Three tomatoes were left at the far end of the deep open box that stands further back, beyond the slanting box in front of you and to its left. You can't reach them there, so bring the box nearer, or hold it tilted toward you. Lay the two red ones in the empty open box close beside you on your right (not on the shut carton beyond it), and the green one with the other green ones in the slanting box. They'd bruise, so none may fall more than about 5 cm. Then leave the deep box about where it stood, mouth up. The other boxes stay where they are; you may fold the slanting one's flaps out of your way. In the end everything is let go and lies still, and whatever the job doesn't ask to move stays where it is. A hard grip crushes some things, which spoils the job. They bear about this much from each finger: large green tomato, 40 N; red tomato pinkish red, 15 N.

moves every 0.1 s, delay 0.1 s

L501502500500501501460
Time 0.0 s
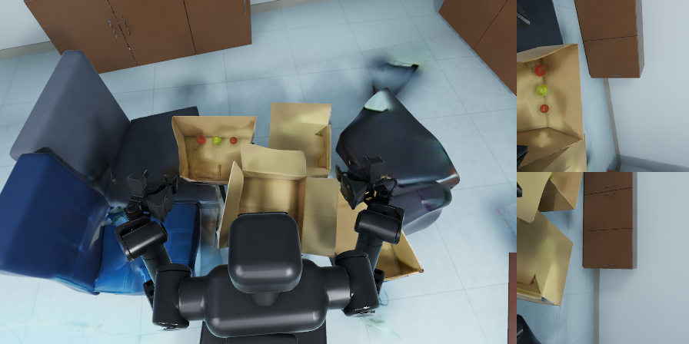C559 R577737410471526592595499530105e575767296 L410739399518528594598501481105e427768289

L502504501499503503460
L505511502498506506460
L507515504498508509472
L509521504497511512485e470491484
L509523504496512513493e465488485
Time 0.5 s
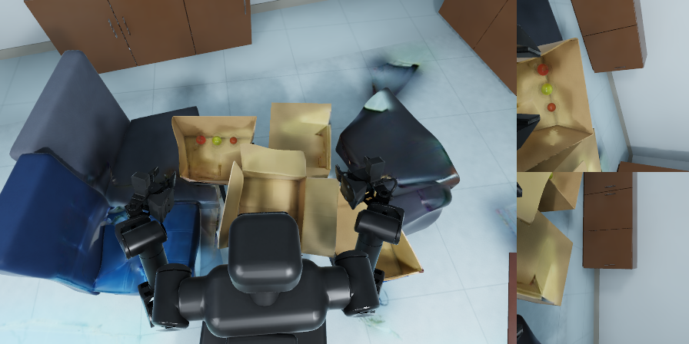C559 R577737410471526592595499530105e575767296 L412742400524531592595511472055e421767286

L509525504495512514500
L511524504496513514500
L510524504496513514500
L509525504496512514500
L509524505496512514500
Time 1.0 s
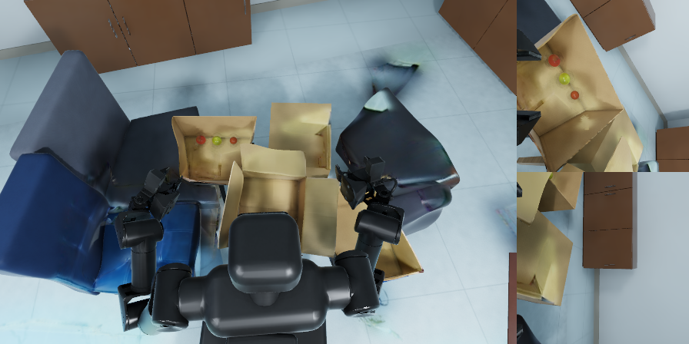C559 R577737410471526592595499530105e575767296 L416752402534544583581531451051e406760282

L509525504496512514500
L509523505496512514500
L510522505496513514500
L509522505497513514500
L508522505497512514500
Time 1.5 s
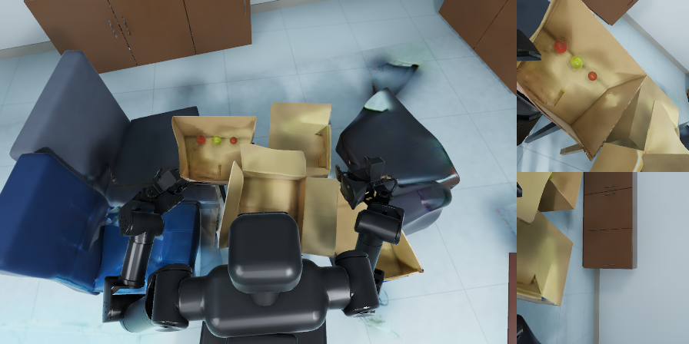C559 R577737410471526592595499530105e575767296 L421763405538559571559544432051e395752285

L509522505496512514500
L510521506497513514500
L509522505497513514500
L508522505496512514500
L508521505497512514500
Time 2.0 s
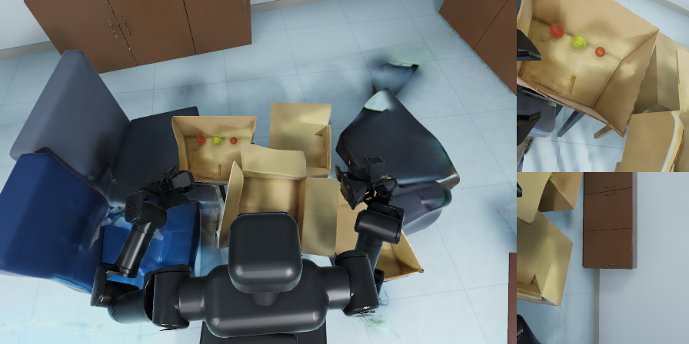C559 R577737410471526592595499530105e575767296 L426774407536572558530550419051e389745292

L509521506497513514500
L505514503498508509500
L504511503498506508500
L504512503498507509500
L505512504498507508500
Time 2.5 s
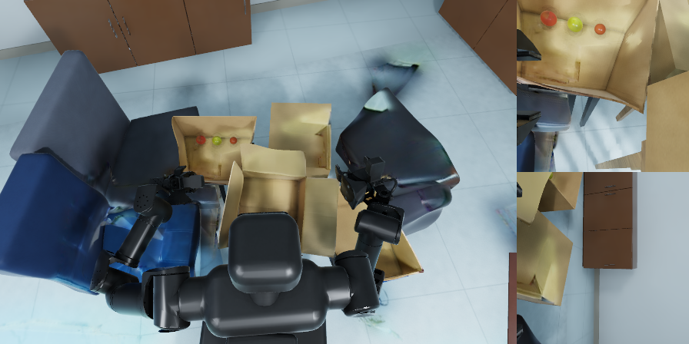C559 R577737410471526592595499530105e575767296 L429782409531582549506550413051e388742300

L503508503499504505500
L503506502499504504500
L503506502499504504500
L502506502499504504500
L502507502499504505500
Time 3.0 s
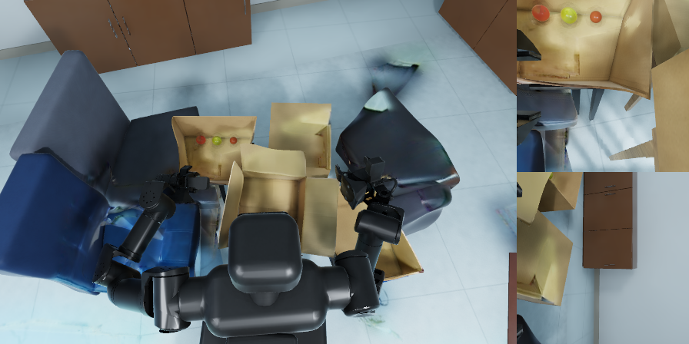C559 R577737410471526592595499530105e575767296 L430785410527585544494547412051e389742304

L502505502500503504500
L503505502500503503500
L502505502499503503500
L501503501
hold
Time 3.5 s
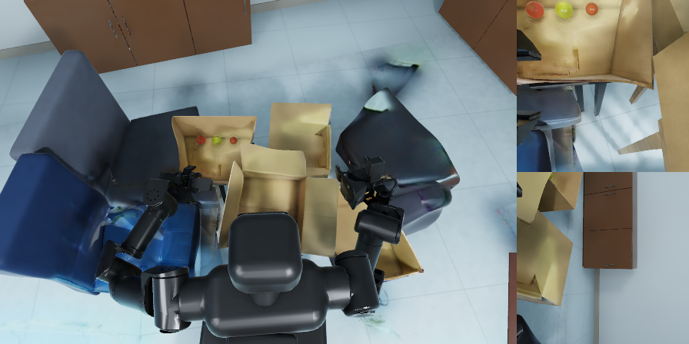C559 R577737410471526592595499530105e575767296 L432788411525588542487546412051e390741307

hold
hold
L500503503
L501506505
L503513510
L504518513
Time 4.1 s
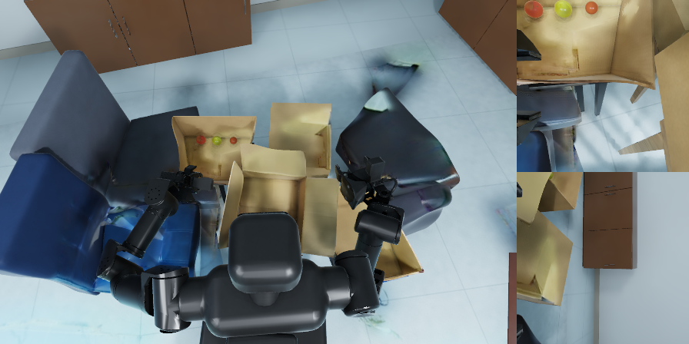C559 R577737410471526592595499530105e575767296 L432790413524588542486545412051e392742308

L504522514500500500477
L503524514500501500477
L502524513500500500484
L501523512500499501495
L501517508
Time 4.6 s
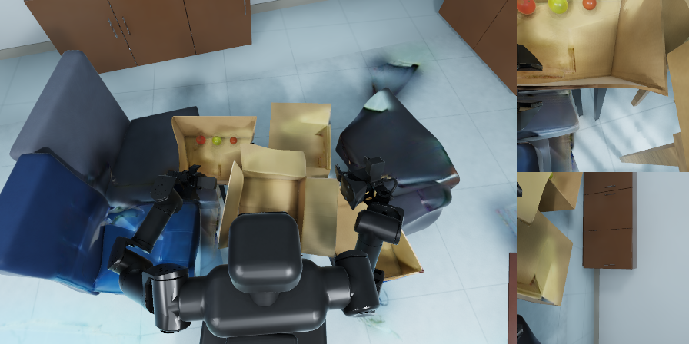C559 R577737410471526592595499530105e575767296 L434800419525587542486546412029e397745313

L500511505
L499505503500500500471
L500501501500500500472
L500500500500500500482
hold
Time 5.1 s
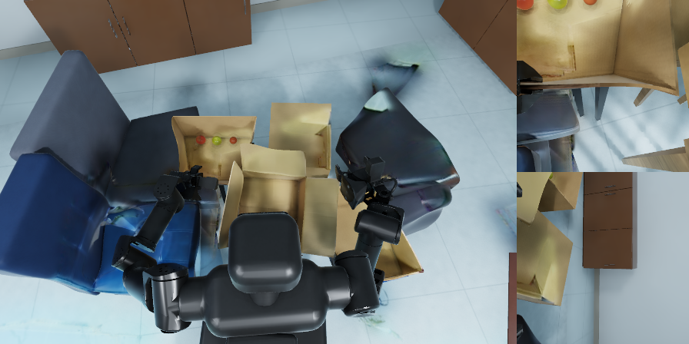C559 R577737410471526592595499530105e575767296 L434804421524588542486546412004e399745315

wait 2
L500498501
L500497501
L497493501
L495490501
L488488503
L482488504
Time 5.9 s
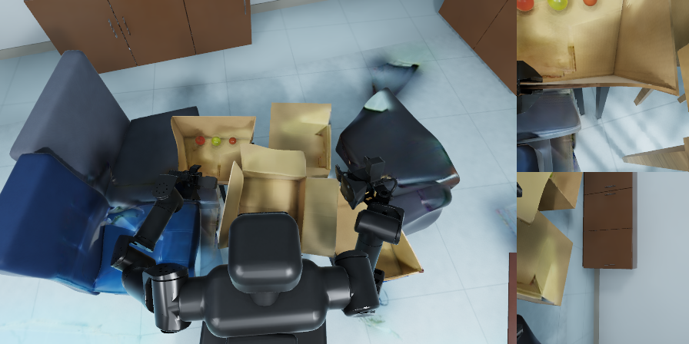C559 R577737410471526592595499530105e575767296 L432803421524588541485545412004e398745315

L476487504
L475488504
L482489504
L487489504
L489489504
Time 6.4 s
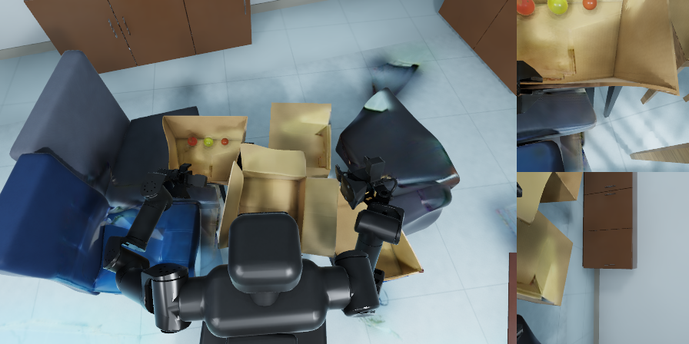C559 R577737410471526592595499530105e575767296 L423799420524588540485544411005e394741314

L488490505
L490491504
L492491504
L495492504
L495492504
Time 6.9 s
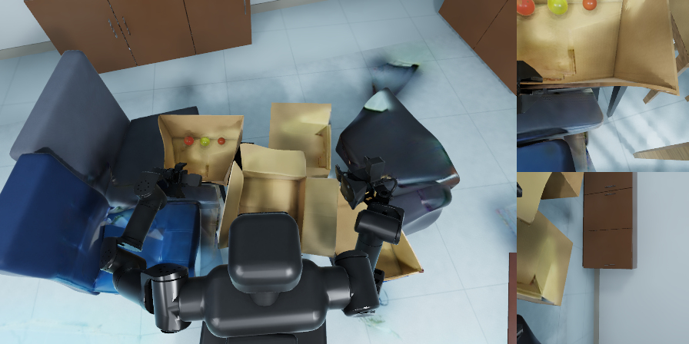C559 R577737410471526592595499530105e575767296 L418798420524588540485544412005e393740313

L494492504
L492491504
L495492504
L498493504
L500494504
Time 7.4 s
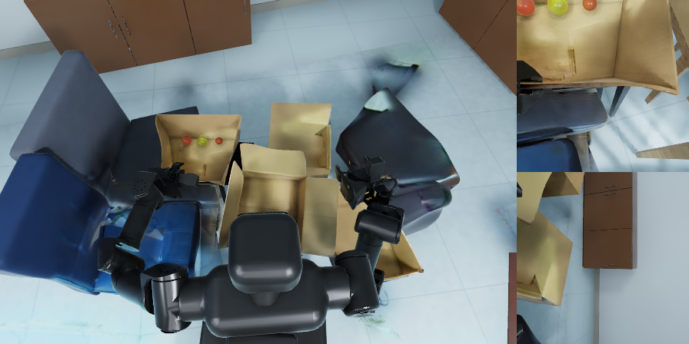C559 R577737410471526592595499530105e575767296 L416797420523588540485544411005e392739313

L500494504
L500494504
L500494504
L500496503
L500497502
hold
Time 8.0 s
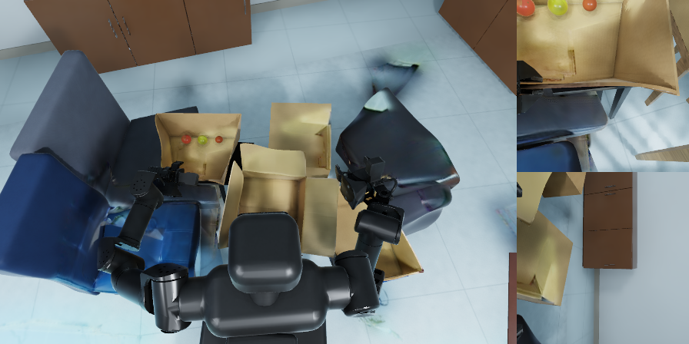C559 R577737410471526592595499530105e575767296 L416795421524588541486545412005e391739313

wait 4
L500500497
L499500494
L496502486
L493503480
L491503473499499500496
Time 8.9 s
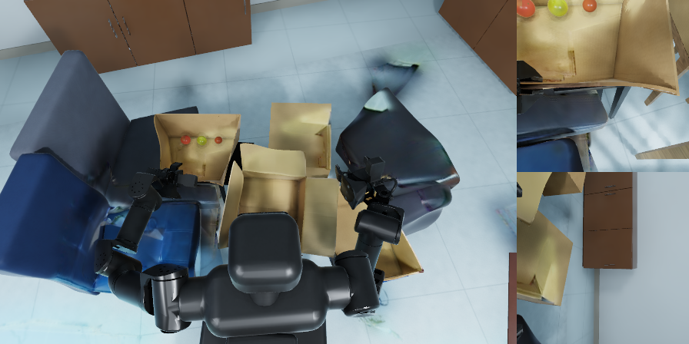C559 R577737410471526592595499530105e575767296 L414795418524588542486546412005e389738309

L491502470499498500496
L491502467
L491502466500499500496
L490502466500498500496
L490503466
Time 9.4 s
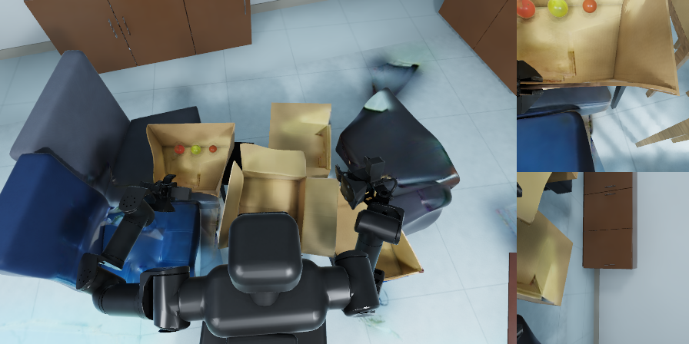C559 R577737410471526592595499530105e575767296 L410794403523587543488546412005e381733296

L490503466
L490503466499499500496
L489503466
L489503466499498501496
L489503465
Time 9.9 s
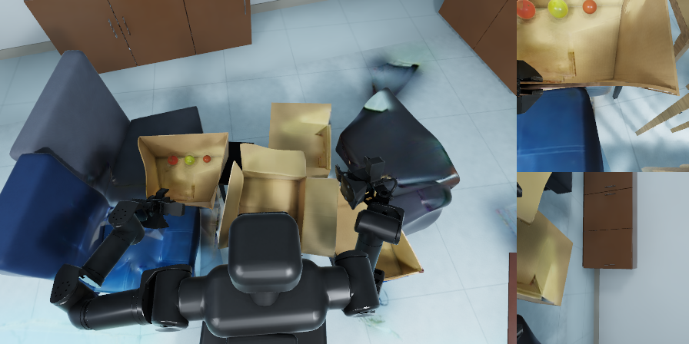C559 R577737410471526592595499530105e575767296 L405794387522587544491547412005e374721283

L490503466
L494503477498500501495
L491503476
L487500475500498501495
L487502467500498500494
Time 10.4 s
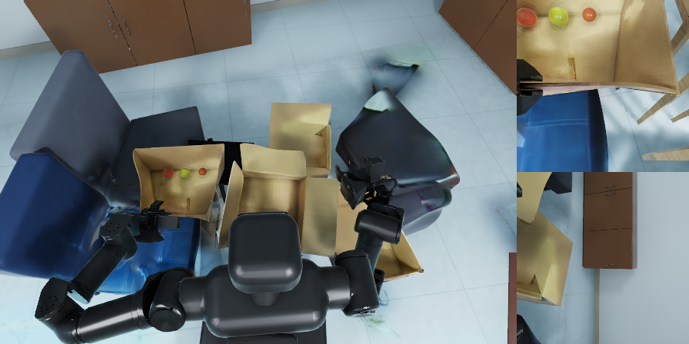C559 R577737410471526592595499530105e575767296 L402795374521588543492546411007e373715271

L488501467500498500494
L488500467500498500494
L488501467499498501494
L488502467
L488501467499498500494
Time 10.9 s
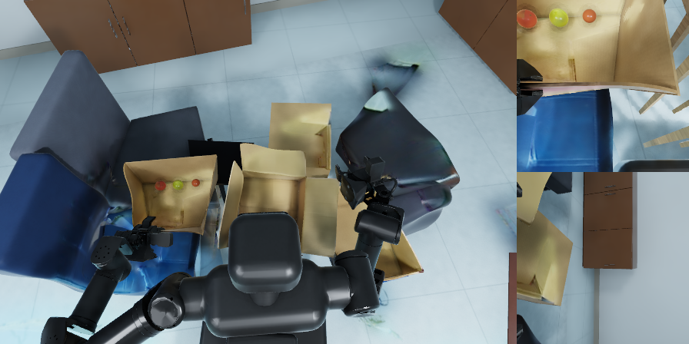C559 R577737410471526592595499530105e575767296 L397795358520588544495546411007e380721251

L487501466
L487502465499498501494
L487503465
L488502465499498500494
L487503465
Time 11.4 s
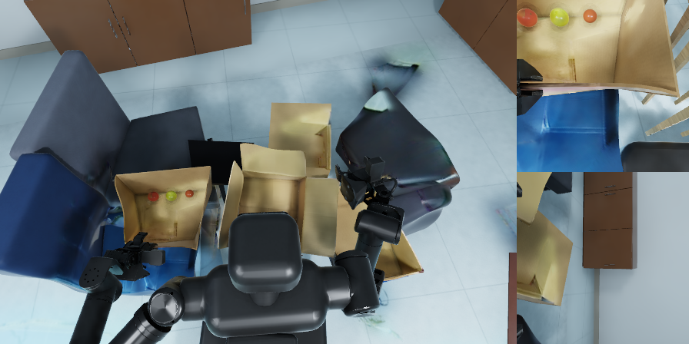C559 R577737410471526592595499530105e575767296 L392794342519587545497546411007e389719237

L486504465499498501494
L486507466
L485509466498498500494
L485513469
L485516471
